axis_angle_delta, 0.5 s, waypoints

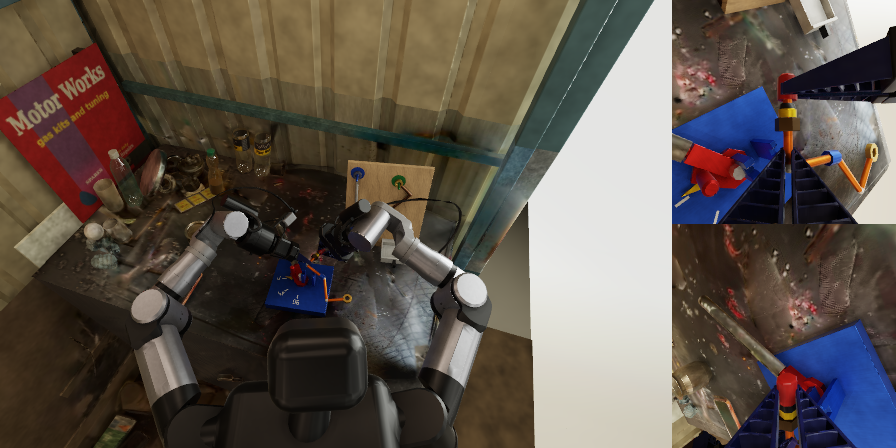R 514 -40 136, 40 40 -83, -57 -60 -56, 15. L 478 5 134, 3 -73 -68, -56 -58 59, 7. Camera -115 -40 1040, 63 -4 -78, -6 -100 0

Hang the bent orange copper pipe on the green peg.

right position: 0.0 0.1 0.1; rotation: 0.73 0.23 0.64 0.8; gripper: 3.6
left position: 0.1 -0.1 0.1; rotation: -0.57 0.06 -0.82 0.8; gripper: 0.0
